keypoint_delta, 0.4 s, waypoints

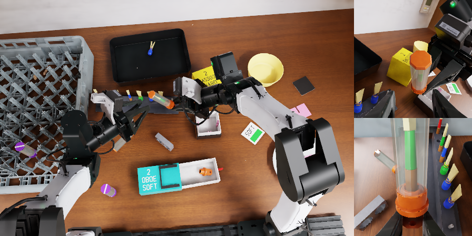R -12 784 342, -85 53 0, -1 -2 100, 19. L -105 723 313, 76 14 63, 63 -37 -68, 34. Camera 915, -1 93 36, 100 1 0

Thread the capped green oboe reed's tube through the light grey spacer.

R533502514500506527508506518 L502492494497512504504525487
